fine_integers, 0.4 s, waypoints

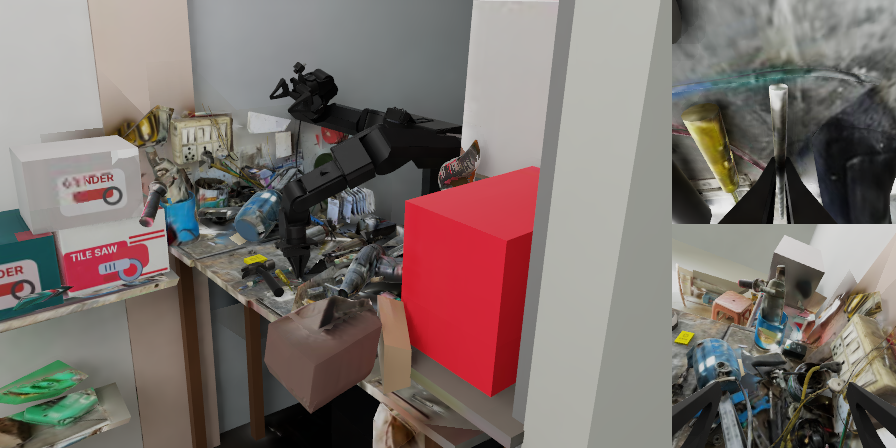R 341 -299 392, 93 1 -36, 12 -95 30, 99. L 572 179 16, 2 14 -99, -99 17 0, 6. Camera 1378 1548 740, -53 -78 -34, -83 56 0
34102,-29856,39234,24205,4108,16532,9927,57240,17933,1571,-19509,23192,1368,636

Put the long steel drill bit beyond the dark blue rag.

34102,-29856,39234,24205,4108,16531,9918,57415,17343,1776,-19417,23284,1187,0
